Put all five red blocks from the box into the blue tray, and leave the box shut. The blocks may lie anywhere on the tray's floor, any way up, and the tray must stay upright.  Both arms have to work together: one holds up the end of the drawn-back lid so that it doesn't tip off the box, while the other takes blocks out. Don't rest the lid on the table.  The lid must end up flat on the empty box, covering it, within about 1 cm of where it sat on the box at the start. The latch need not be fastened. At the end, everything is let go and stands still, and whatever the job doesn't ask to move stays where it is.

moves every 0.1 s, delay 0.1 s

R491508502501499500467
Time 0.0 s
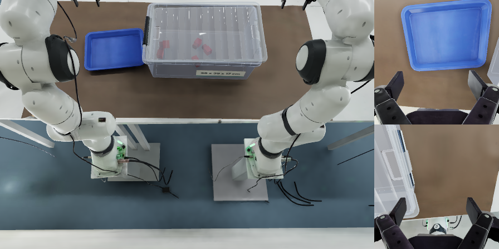C569 R616688456500599487599498487088e603631347 L390691464497600499600503505089e395629344

R481516504502498500467
R462533508506495501470
R446547511509493501486
R441561508510492501500
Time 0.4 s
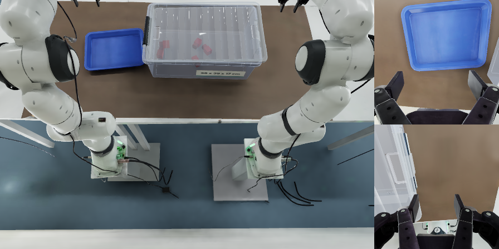C569 R613691458500599489599498489056e603631347 L390691464497600499600503505089e395629344

R442567502510492501500
R462560495507494501500
R481550490505497501500
R495528489503500501500
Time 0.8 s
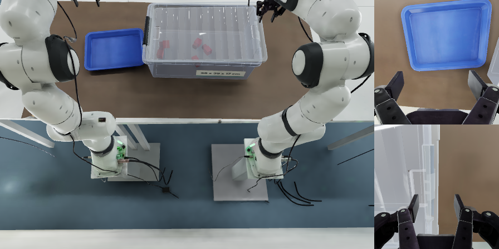C569 R595713464501600497600499499056e600631347 L390691464497600499600503505089e395629344

R501510491503501501500
R501498493503501501500
R501493494503501501500
R501494494503501501500
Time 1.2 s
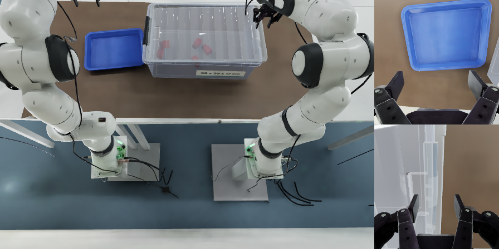C569 R594720463501600498600499500056e600631346 L390691464497600499600503505089e395629344

R501495494
R501497494
R500498495
R499500497
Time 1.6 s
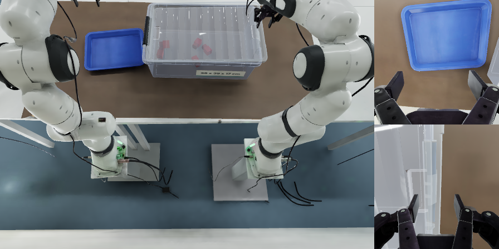C569 R595718462501600500600499499056e600630344 L390691464497600499600503505089e395629344

hold
R498501501
R499501502
R499500503
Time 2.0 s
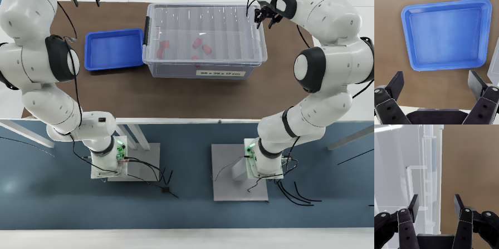C569 R595718461500600500600500499056e600630342 L390691464497600499600503505089e395629344

R499500503
R500500503
R500500503
R500500503
R500500503
R500500503
R500500503
R500500503
R500500503
R500501502
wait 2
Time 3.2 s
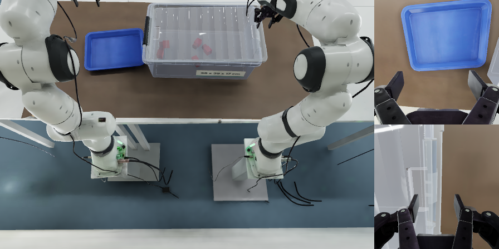C569 R595718461500600500600500498056e600630343 L390691464497600499600503505089e395629344

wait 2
R500502499
R500505499
R500507499
R500510499
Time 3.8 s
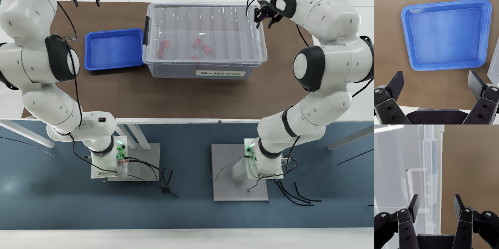C569 R595719462500600500600500498056e600630343 L390691464497600499600503505089e395629344

R500511499
R500511499
R500512498
R500513497
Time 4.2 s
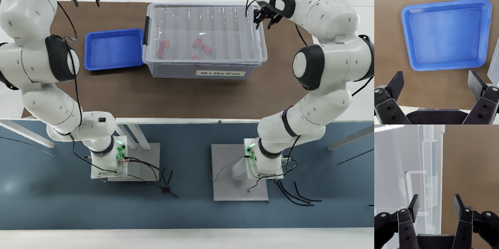C569 R594721462500600499600500498056e600630345 L390691464497600499600503505089e395629344

R500512496
R500513495
R500513495
R500512495
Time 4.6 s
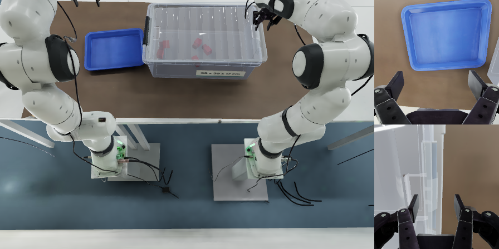C569 R594723463500600499600500498056e600630345 L390691464497600499600503505089e395629344

R500512495
R500513495
R500512496
R500500500
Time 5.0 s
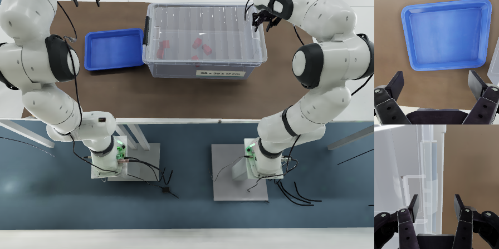C569 R594725463500600499600500498056e600630346 L390691464497600499600503505089e395629344

hold
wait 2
R500499500500500500460
R500498500500500500460
R500498499500500500460
